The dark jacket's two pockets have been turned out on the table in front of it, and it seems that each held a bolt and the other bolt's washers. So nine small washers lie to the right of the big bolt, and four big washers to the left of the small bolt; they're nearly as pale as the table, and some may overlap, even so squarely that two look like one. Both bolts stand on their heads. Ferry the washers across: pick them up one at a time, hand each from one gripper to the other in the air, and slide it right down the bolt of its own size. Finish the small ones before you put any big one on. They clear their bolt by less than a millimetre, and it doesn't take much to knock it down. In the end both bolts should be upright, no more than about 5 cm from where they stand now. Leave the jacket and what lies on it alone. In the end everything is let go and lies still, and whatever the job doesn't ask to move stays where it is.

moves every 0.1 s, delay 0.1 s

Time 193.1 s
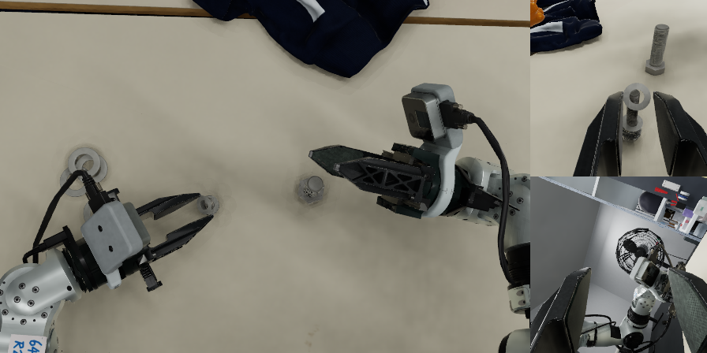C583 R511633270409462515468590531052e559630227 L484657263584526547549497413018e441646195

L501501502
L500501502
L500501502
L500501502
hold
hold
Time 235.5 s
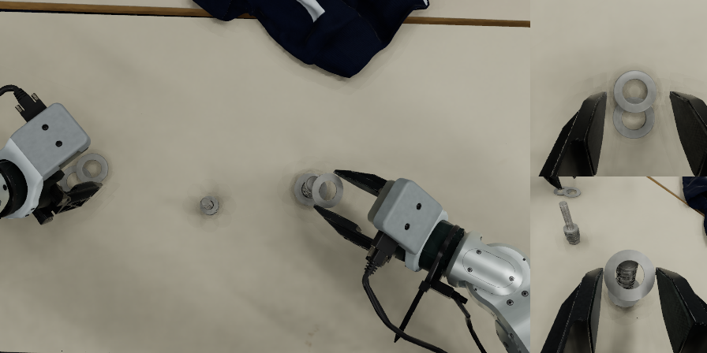C583 R514656267419535546550502587035e573635206 L449668274537588529564498424042e431619217

R493500503 L501504500
R493500502 L501504500
R494500503 L501504500
R493499503 L501504499
R494499503 L501504499
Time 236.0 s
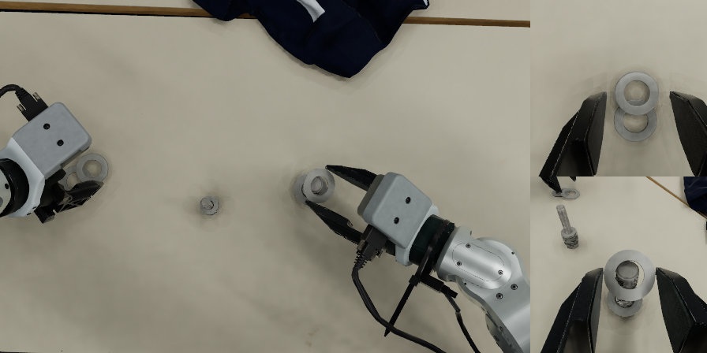C583 R512657268419536546550502587035e572636207 L449668274537588529565498424042e431619217

R495499501 L501503499
R496499501 L501502499
R497499500 L501502499
R497498500 L501502499
R497498500
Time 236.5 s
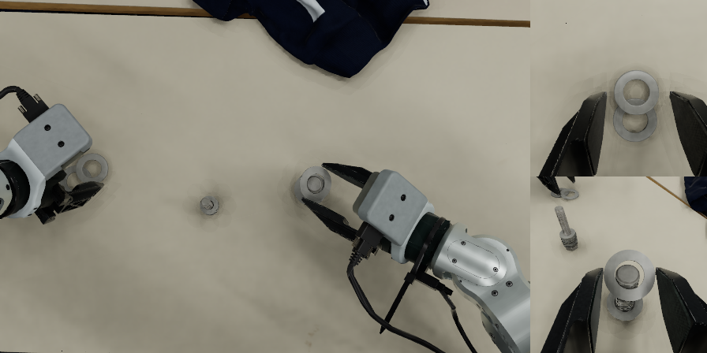C583 R511657268419536546550502586035e571636208 L449669274537588529564498424042e431619217

R497498500
R498498500
R498499500
R498499500
hold
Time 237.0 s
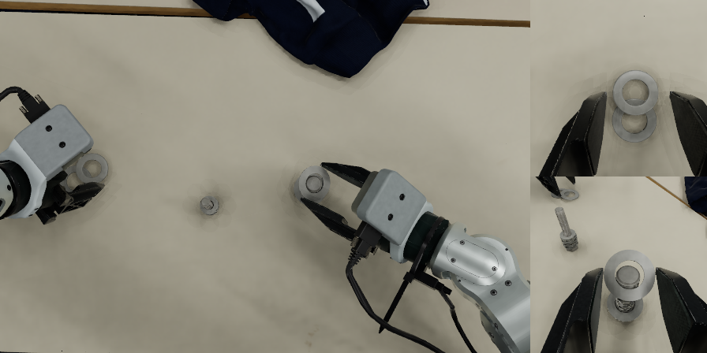C583 R510656268419536546550502587035e571636208 L450669274537588529564498423042e431619217

hold
hold
R500502500498500496490
R500504500496500492490
R501505499492500487490
R502507498489500484490
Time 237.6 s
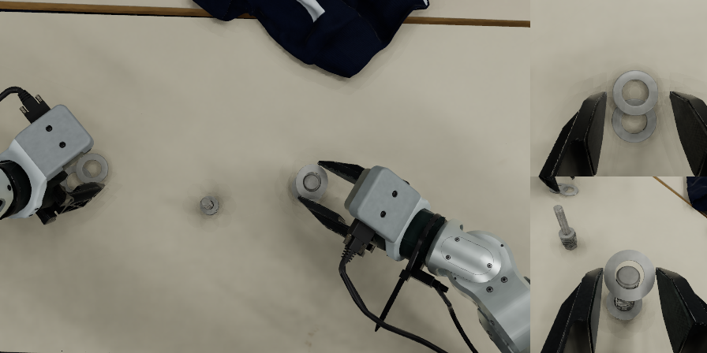C583 R510657269422543545550500587035e571634211 L450669274537588529564498423042e432619217

R502509497488500484490
R503510496488501484490
R504511497491501488490 L501503500
R504511497494501493490 L501506500
R503513498495501496490 L500507500
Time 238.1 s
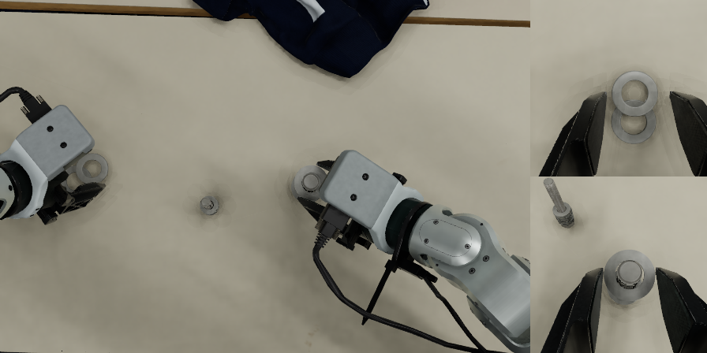C583 R510659268432563538549500587035e569630218 L450670273538588528564497423042e432620217

R503514500496501496490 L498507500
R503515501497501496490 L498506501
R503515502498501496490 L498505501
R503514502 L498503501
R503512502 L498502500
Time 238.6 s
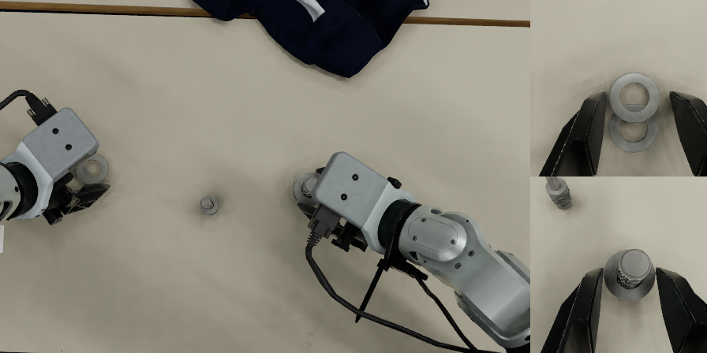C583 R511665268435568536549501587035e568631219 L450672274538588529564498423042e432621217

R502509502 L498502499
R502508501 L498502499
R502506500499501499514 L498502499499499500460
R502504500499501499509 L498502499499499500460
R502503500499501500506 L500502498499500500465
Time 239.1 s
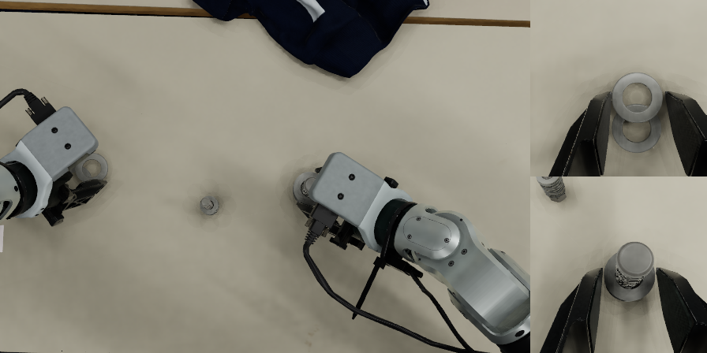C583 R510667268436568536549501587043e567632219 L450672274538588530564498423035e432621217

R503502501 L500501499499500500465
R503502501 L500501499499500500465
R503502501 L499502499
R505497499 L500499500
R508492497 L501497501
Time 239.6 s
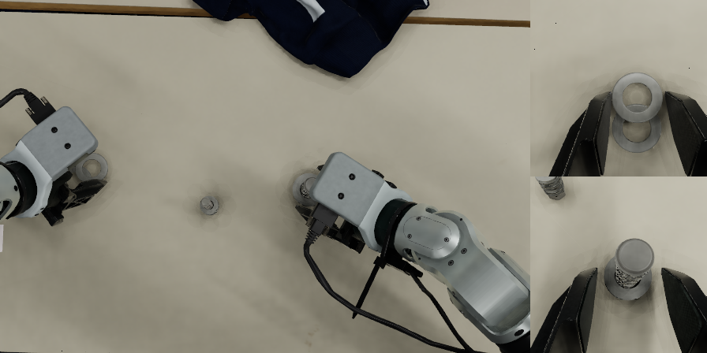C583 R511667268436568536550501587043e568631219 L450672274538588529564498423035e432621217

R508487496498500503500 L502494501
R506485495496499506500 L501492502
R505485496493499512500 L502488502
R506484496491500516500 L502484504
R506482499490501518510 L504474503506502496490
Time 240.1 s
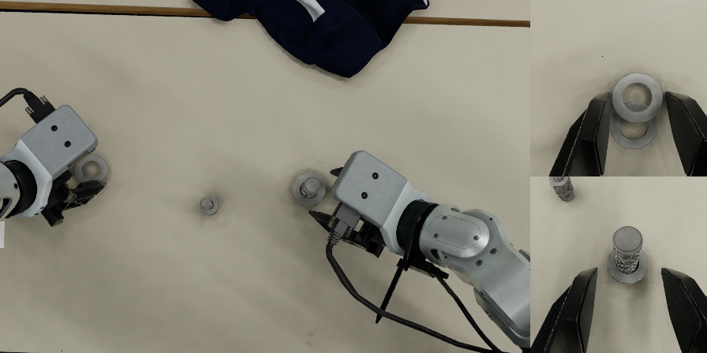C583 R515662266428563529548515586045e571629217 L450670274537589528565497424035e431620216

R506482500489500518510 L506466502509504492490
R505481500489500519506 L514459499513507487490
R505481500489500519500 L522457498515509483490
R504479502490501519500 L527456497518510481490
R504481501489500518500 L529457496518510481490
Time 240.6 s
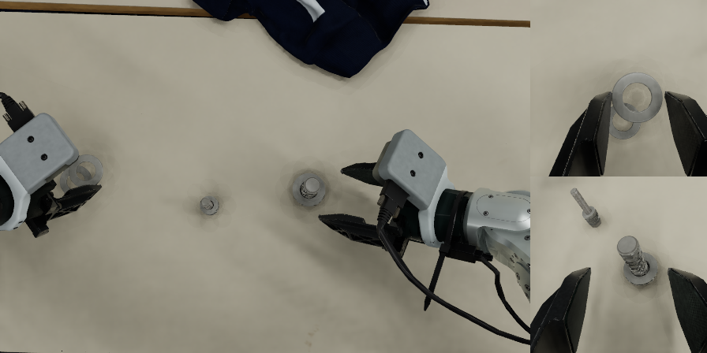C583 R516656265415548519541540582052e572628217 L454659271552578535559497419035e427618210

R503479503489500518500 L533458496519511481490
R502479503489500519500 L535457496520511481490
R501480503489501519500 L536461494520510481490
R500480503489501519500 L536460494521509481490
R499479503489500519500 L537461494521509481490
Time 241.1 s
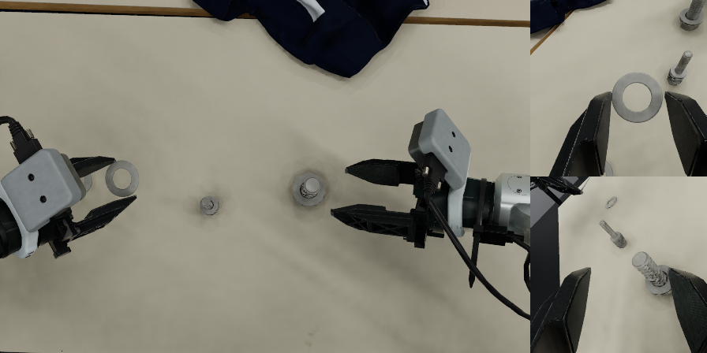C583 R517650266405529513529563572052e571628219 L467648268573553543548504412035e425620203

R498479503489500519500 L539463493520510480490
R497480504489500519500 L539467493519510481490e507523497
R496480504489500519500 L538469492519509481490
R496480505489500519500 L537473494520508483490
R495480504489500519500 L537476493519509483490
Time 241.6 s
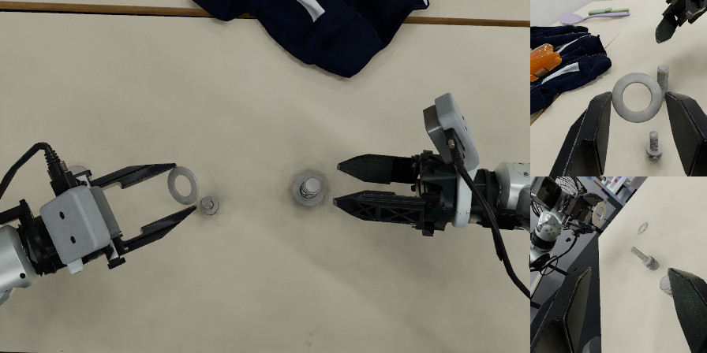C583 R515643267401505509510580560052e567629222 L483638265589519542540514409035e429629202

R493481504489500519500 L539480493518509483490
R493482504490500518500 L537484495517508484490
R495486503493500513500 L525489497512506490490
R494487503493500513500 L521492499512506490490
R492485502492500515500 L519493500514507488490
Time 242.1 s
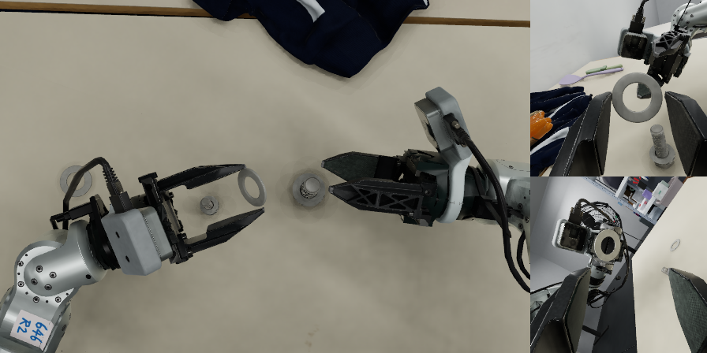C583 R511638267402484511490589545052e563631224 L498633265594491532534527410035e439640207

R493487502494500512500 L515494500512506489490
R492488501494500513500 L511496499512506489490
R490490501492500515500 L510496500514507487490
R492491500493500512500 L507495500511506489490
R494493500494500510500 L501496500510504491490
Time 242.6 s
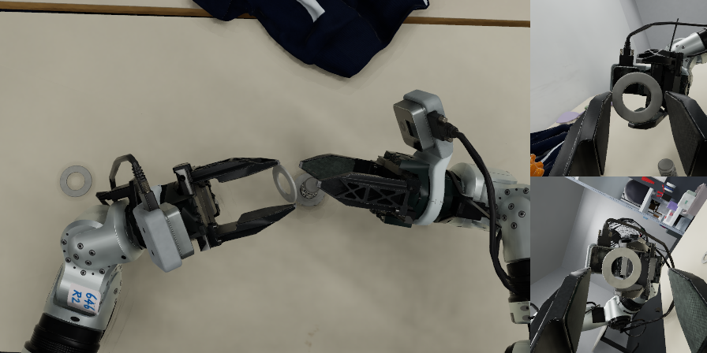C583 R507635267406469513475590536052e560633224 L504634265594473521530535412035e449644211

R494493498495500509500 L499495499509504492490
R494493498496500508500 L500493501508503492490
R495494498498500505500 L499494500505501495490
R494494498 L499494499504500497490
R494495497 L500492498503501498490
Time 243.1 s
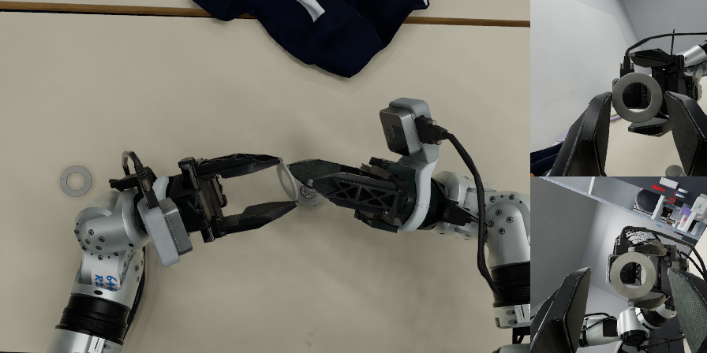C583 R505634267408463516469590531052e558636223 L504634266592466517530539413035e455645215

R494495497 L501493498502501498490
R494494497 L502492498502501498490
R494494497 L502493498502501498490
R496495497 L501496499
R497495498 L500498500
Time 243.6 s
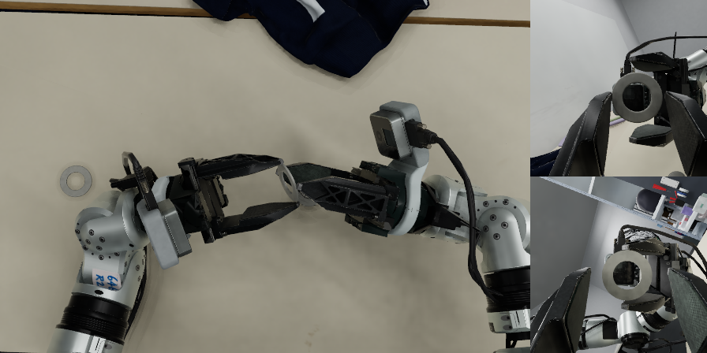C583 R503634266408463516469590531052e558637222 L504632265592464516530540414035e455644215

R498495498
R499496499
R499496498
R499496499
R499497499
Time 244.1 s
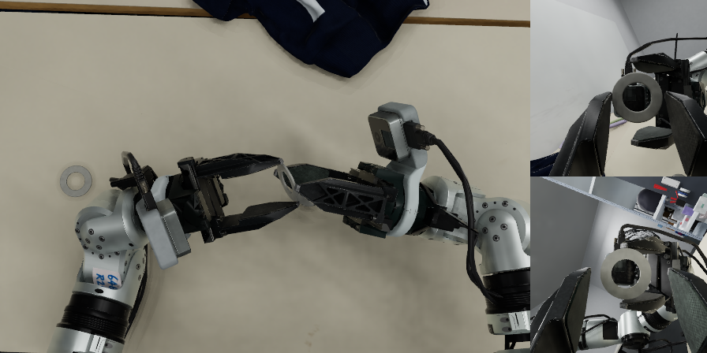C583 R503633266409462516469590531052e558637222 L504632265592464515530540414035e455644215

R499498499
hold
hold
hold
hold
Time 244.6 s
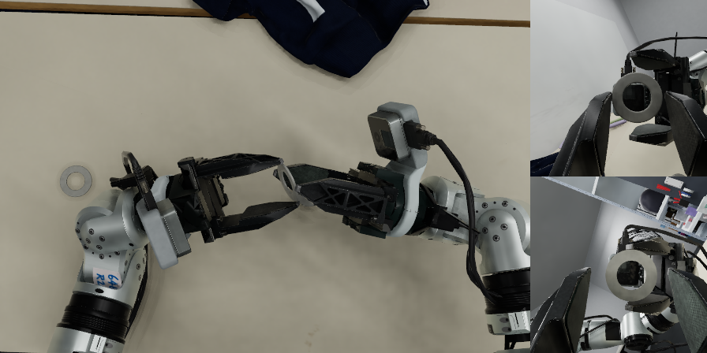C583 R503632266409462515468589531052e557637222 L504632265592464515530540414035e455644215

R499500500500499499460
R500500500500500499460
R500500500500500500461
R501500500500500500465
R501500500500500500465
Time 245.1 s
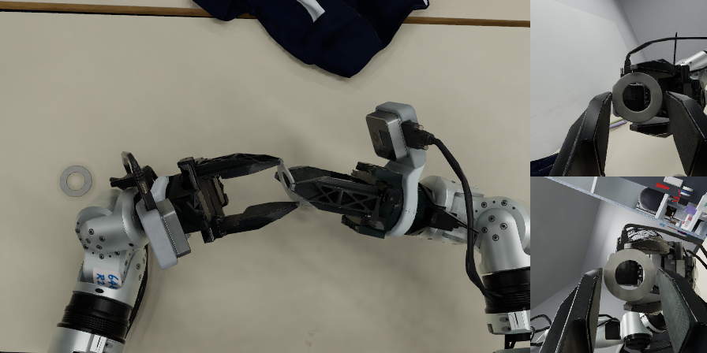C583 R502633265409462515468590531036e558637222 L504632265592463515530541414035e455644215

R501500500500500500465
L500500500500500501514
L499500499500500501508
R503501501503501497490 L492499497498499504505
R506503503506501492490 L484499494496497506500
R510504503510502487490 L473501493491496511500
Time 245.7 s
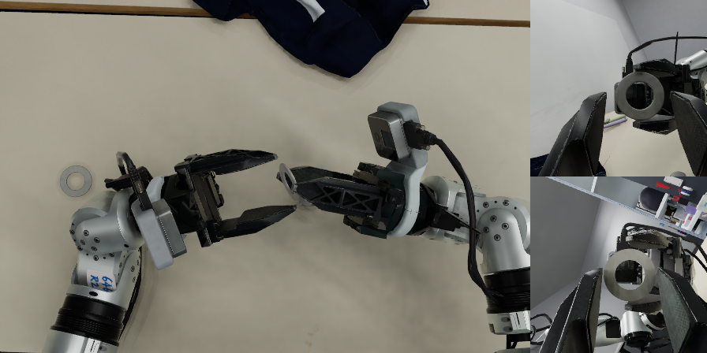C583 R504633266408465514471590533036e559636222 L500632265593467518531539413042e451644213

R513505503512502484490 L468501493489495512500
R508504501509501489490 L477500495492496509500
R509506501510502488490 L474500500492495507500
R510507500512502486490 L468503502491494510500
R509505500510502489490 L472503502492494508500
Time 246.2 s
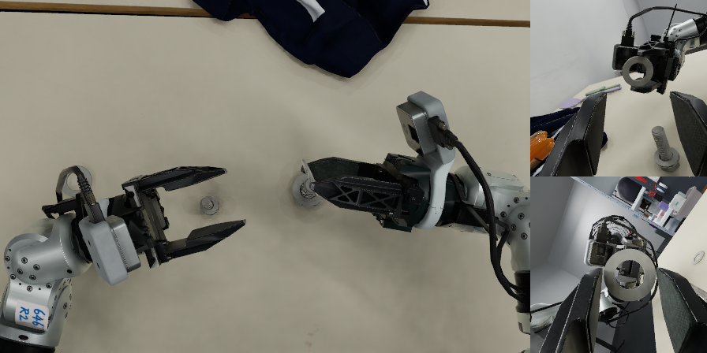C583 R509635267403481512489587549036e563633222 L488635263595488528530531410042e438639205

R509508498509502488490 L473504503492494508500
R511510498511502486490 L467507505491493510500
R509509499509502488490 L472506505493494509500
R508510498509502488490 L472507505492495508500
R510512497511503486490 L467510506490494510500
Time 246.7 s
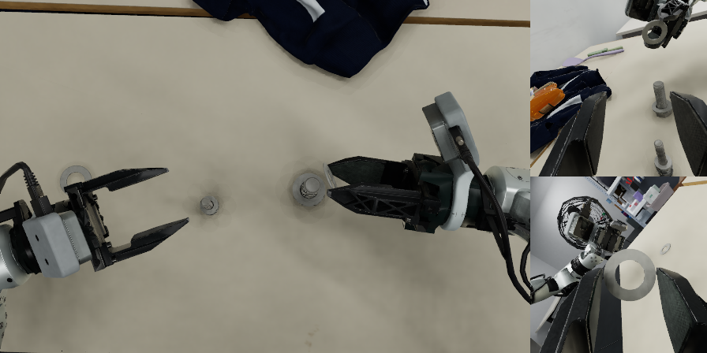C583 R513638266401495512504580560036e568631219 L478639263594505534532523408042e430632201

R508509498509502489490 L471509506492494509500
R507508499510502489490 L471511506492493510500
R510511499512503486490 L467514508490492512500
R511515497514504482490 L459520510488491515500
R510515497516504482490 L459522510487491515500
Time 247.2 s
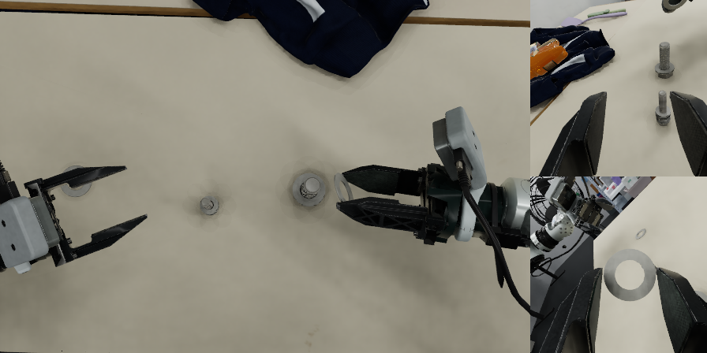C583 R517644264402514515521566572036e572630215 L465645265588527540537514408042e427627201

R509514499517504482490 L460525510487491517500
R508514500517504482490 L460527510487490517500
R505514501516504483490 L464528509487491516500
R504512502514504485490 L467527507489492515500
R503509503512503487490 L473523505491493513500
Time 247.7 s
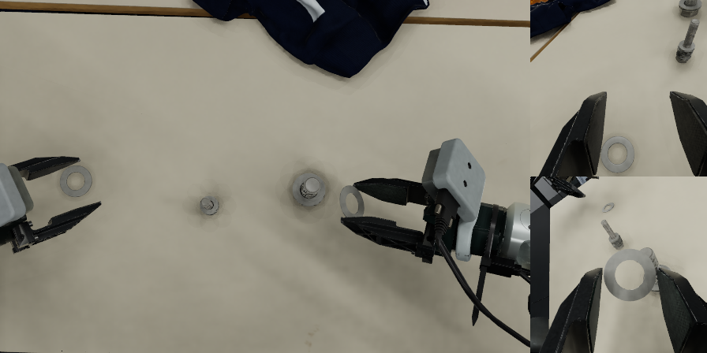C583 R519651262409533524537542583036e575630210 L452656269575553540544506411042e427624205

R503508503510503488490 L479520503492493511500
R501509503509503489490 L484518502492494510500
R501508503508503490490 L487515503493494509500
R502506503507503491490 L488511503494495508500
R502504502505502494490 L490507502496496505500
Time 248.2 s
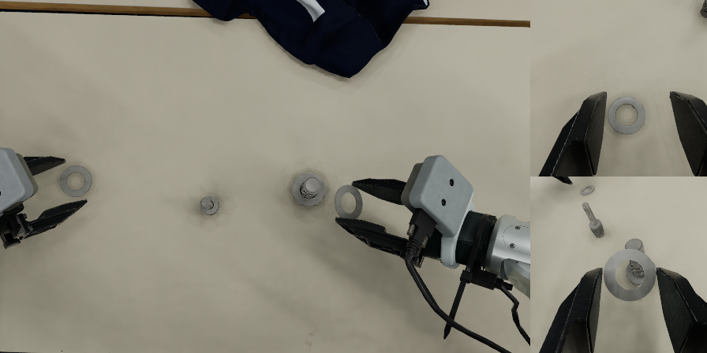C583 R518654263415542531544524587036e576630208 L447664269564568536549501413042e428623208

R502504502506502493490 L491506502496495507500
R502505503508503490490 L492507502494494509500
R502505503509503488490 L493507501493494511500
R502504502507502491490 L492504502495495508500
R503504502507502491490 L492503501495495508500
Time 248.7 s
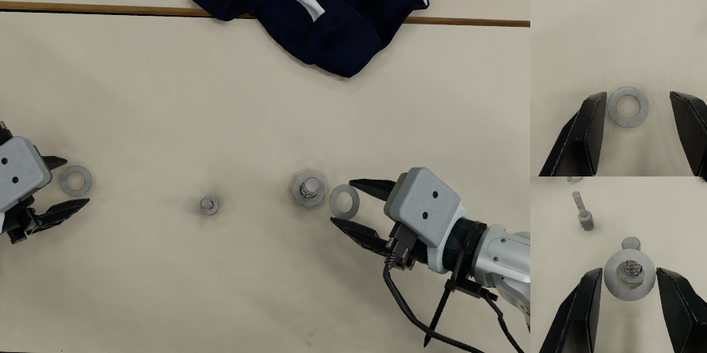C583 R518655263420548537547510588036e576630208 L447667270555577533554497416042e428622210

R503504503508503490490 L492503502494495509500
R503503502506503492490 L494502501496496507500
R504502502503502496490 L493501501498497504500
R504502502 L494499501
R504502502 L494498502
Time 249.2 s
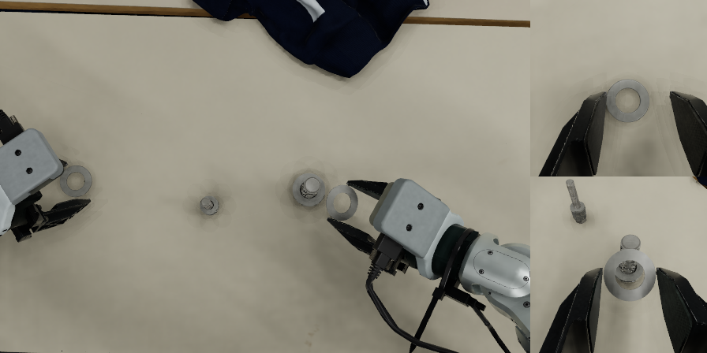C583 R517655263424551540548502588036e576630208 L447668269550582529556496417042e429621211

R504502502 L494497502
R504501502 L494497502
R503500502 L495497502
R503500502 L496498502
R502499502 L497499501
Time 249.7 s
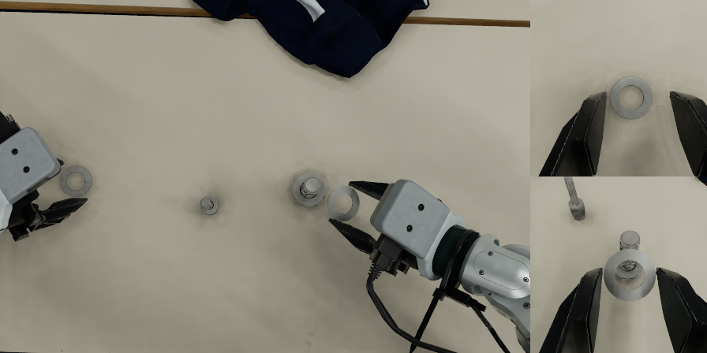C583 R518656263425552541549502587036e577630207 L445668270549582531557497418042e428621211

R502499502
hold
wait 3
R497501501
R494501502 L500501500
R492502503
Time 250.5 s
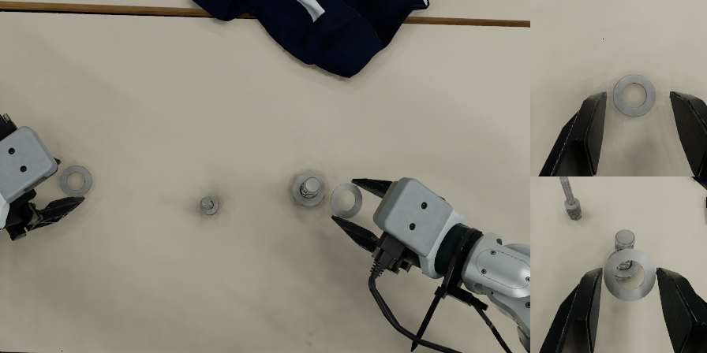C583 R518655265425551542550501587036e576630208 L445668270548582531557497418042e428621211

R493503501
R493503501 L501502500
R492503502 L501503500
R491503502 L501503499
R492503502 L502504499
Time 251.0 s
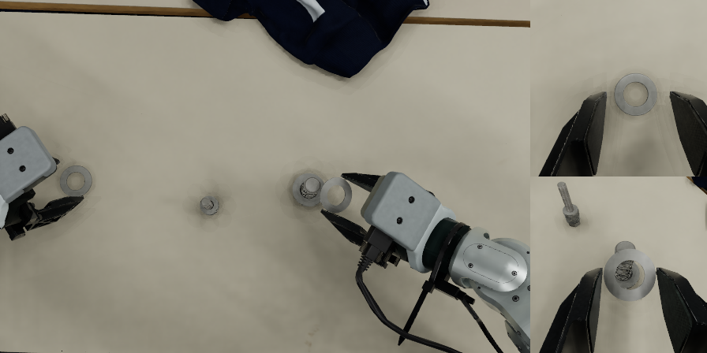C583 R515656266425551542550501587036e575631210 L445668270548582531557497418042e428621211

R491502503 L502504499
R492502502 L502504500
R492502502 L501504499
R492502503 L501505499
R493502502 L501504499
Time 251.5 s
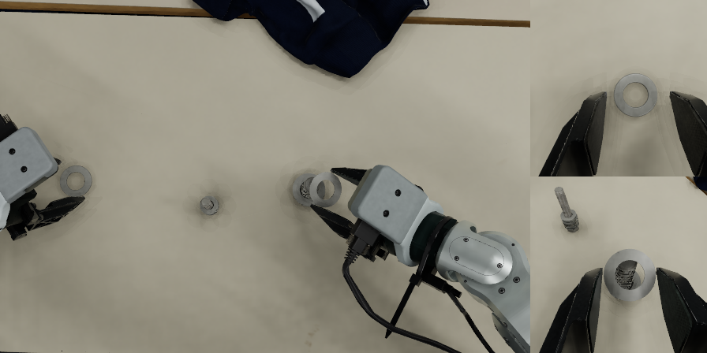C583 R513656267425551542550501587036e573632212 L445669270549582531557497418042e429621211

R493502501 L501504499
R493502501 L502505499
R493501502 L502505499
R494501501 L501505499
R495501500 L501504499
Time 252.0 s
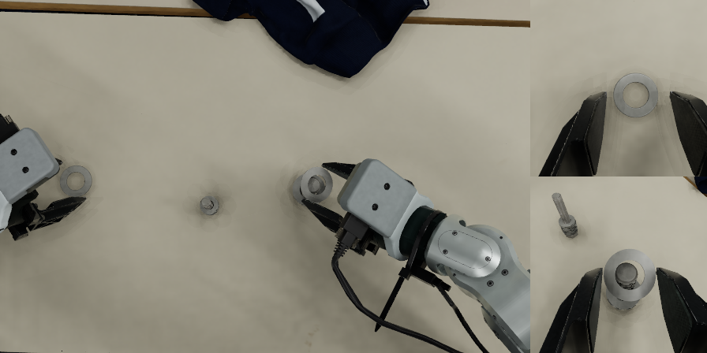C583 R511656268425551542550501587036e571632213 L445669270548582531557497418042e429622211

R496501499 L501503499
R497501499 L502503499
R497501499 L502503499
R497500499 L501502499
R497500500
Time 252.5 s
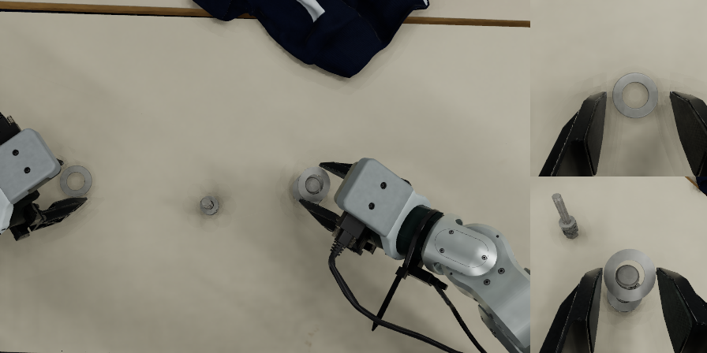C583 R510657268425552542550501587036e571633214 L445670270549582531557497418042e429622211

R498500500
hold
hold
hold
R500502500498500496490
R500504500495500492490
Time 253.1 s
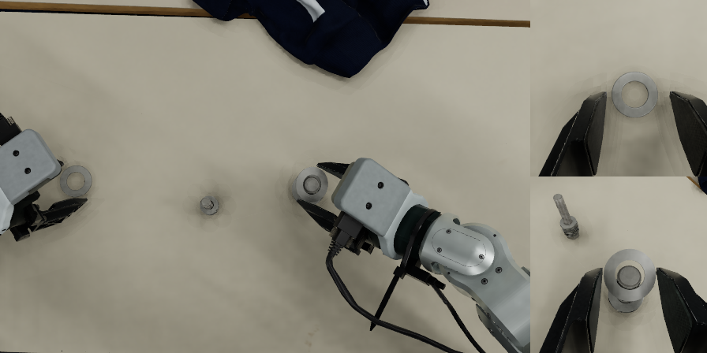C583 R510657269427554541549500587036e570631217 L445670270548582531557497418042e429622211

R500505499492500487490
R500506497489500485490
R501508496488500484490
R503511495487501484490
R504511496491501488490 L500502500
